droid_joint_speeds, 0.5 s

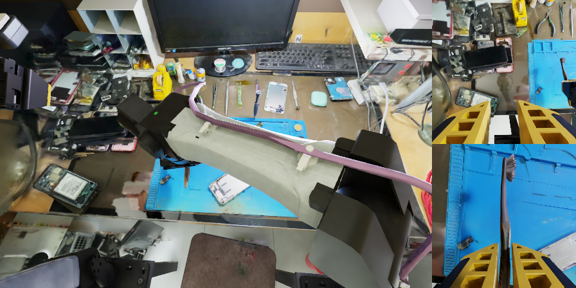R joints 59 124 106 -60 14 47, 277 105 82, 31 3 -95, 18 -98 2, 10. L joints 17 77 97 -83 9 16, 274 331 294, 47 -1 -89, -1 -100 1, 25. Camera 59 3 546, 48 6 -87, 7 -100 -3

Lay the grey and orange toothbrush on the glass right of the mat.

[-0.18, -0.43, -0.55, 0.15, -0.02, -0.13, 0.94, 0.00, 0.00, 0.00, 0.00, 0.00, 0.00, 0.73]
